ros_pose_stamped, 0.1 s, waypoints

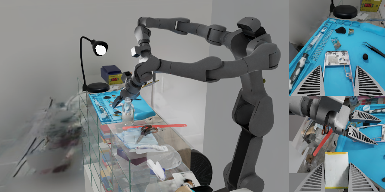R 467 -218 138, 15 70 -70, 44 -68 -59, 61. L 632 -225 22, 14 -66 -74, -98 -22 0, 86. Camera 1191 1560 768, -34 -87 -35, -93 36 0
right_pose: {position: {x: 0.4667, y: -0.2185, z: 0.1378}, orientation: {x: -0.903, y: -0.182, z: -0.154, w: 0.359}}
right_gripper: {position: 0.0613}
left_pose: {position: {x: 0.6324, y: -0.2246, z: 0.0219}, orientation: {x: 0.727, y: -0.583, z: 0.282, w: 0.228}}
left_gripper: {position: 0.0856}

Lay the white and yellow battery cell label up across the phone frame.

right_pose: {position: {x: 0.4692, y: -0.2066, z: 0.1518}, orientation: {x: -0.884, y: -0.145, z: -0.146, w: 0.419}}
right_gripper: {position: 0.0506}
left_pose: {position: {x: 0.6267, y: -0.2117, z: 0.0519}, orientation: {x: 0.731, y: -0.577, z: 0.284, w: 0.227}}
left_gripper: {position: 0.0863}
